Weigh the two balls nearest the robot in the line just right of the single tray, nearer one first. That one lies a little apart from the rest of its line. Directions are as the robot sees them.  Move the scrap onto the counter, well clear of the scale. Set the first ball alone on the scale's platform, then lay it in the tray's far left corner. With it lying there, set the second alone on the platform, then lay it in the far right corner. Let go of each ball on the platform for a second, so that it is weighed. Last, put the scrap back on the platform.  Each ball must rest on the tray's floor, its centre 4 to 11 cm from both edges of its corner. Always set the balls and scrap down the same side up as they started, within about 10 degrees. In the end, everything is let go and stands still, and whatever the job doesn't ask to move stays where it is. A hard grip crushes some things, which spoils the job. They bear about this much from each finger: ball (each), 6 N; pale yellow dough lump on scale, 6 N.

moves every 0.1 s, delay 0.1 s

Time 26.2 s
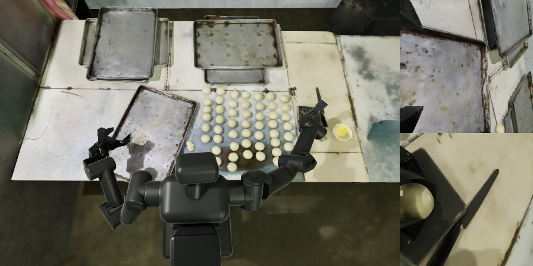C571 R691804389550573546567500426062e614733294 L390784355531557576593500463108e408768236

R500500500500499500495
R500500499500500500495
R500500499500500500495
R500500500500500500495
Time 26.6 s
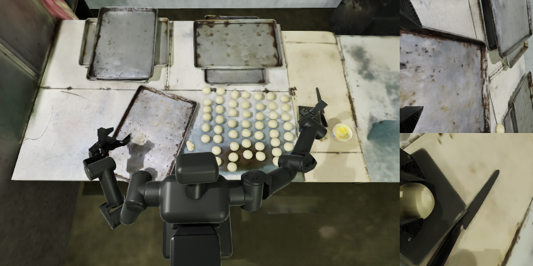C571 R691804389550573546568500427057e614733294 L390784355531557576593500463108e408768236

R500500500500500500495
R500500500500500500495
R500500500500500500495
R500500500500500500508
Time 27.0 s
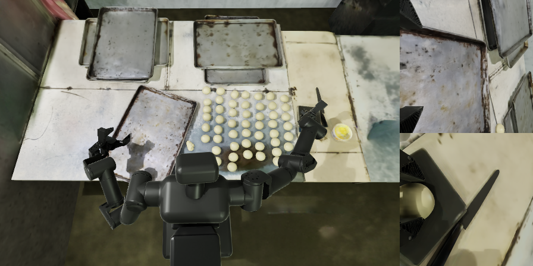C571 R691804389550573546568500427055e614733294 L390784355531557576593500463108e408768236

R499494500
R498488500
R497479500
R496473500
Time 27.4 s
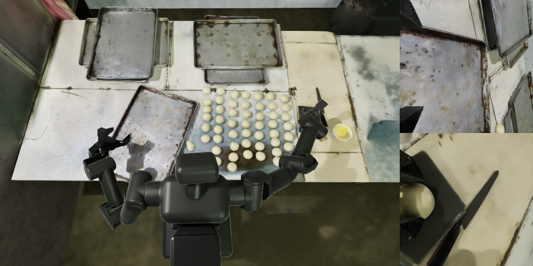C571 R690801389550574546568500426055e615733292 L390784355531557576593500463108e408768236

R497472500
R497474500
R498485500
R500494501
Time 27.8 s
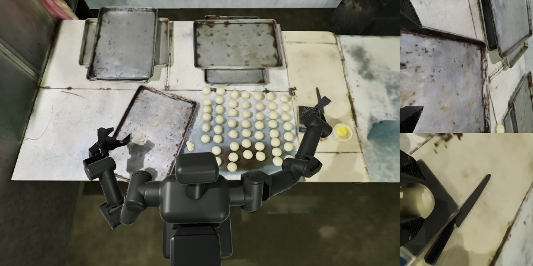C571 R689792389550573546568500426055e617732289 L390784355531557576593500463108e408768236

hold
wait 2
R485499499500499500500
R470499498500497500500
R453501497501494499500
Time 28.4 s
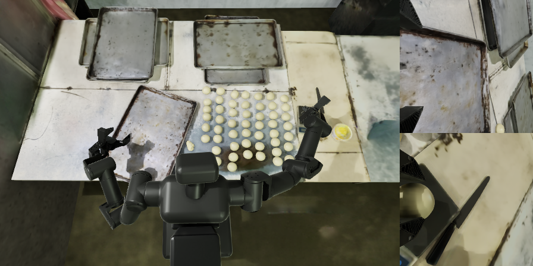C571 R685791389549573547568500427055e618733286 L390784355531557576593500463108e408768236

R446502494500494499500
R438503493500493499500
R434502494501492500500
R433502494501492500500e486529483
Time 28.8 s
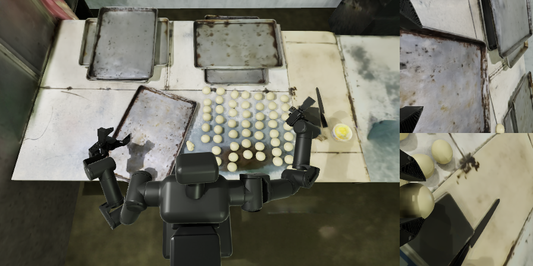C571 R662791388546572551574500433055e617741277 L390784355531557576593500463108e408768236

R433502494500493500500e482530489
R432501495501493500500
R432499496501492500500
R432501494501491500500
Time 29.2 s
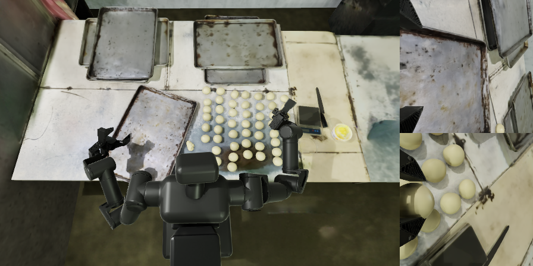C571 R636791387542572556580499441055e612751272 L390784355531557576593500463108e408768236

R431502493501490500500
R431503491500489501500
R431502491500489501500e480520497
R431502490500489500500e479520498
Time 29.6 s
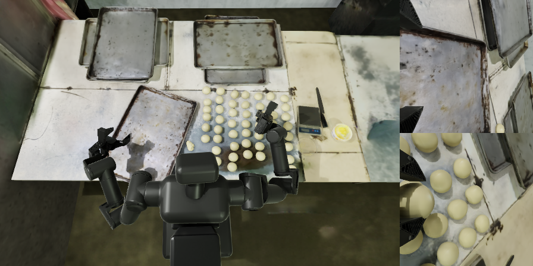C571 R609791385534572561588500452055e606757269 L390784355531557576593500463108e408768236

R430502490501488501500
R432501490501487500500
R432502488500487500500
R431502487500486500500
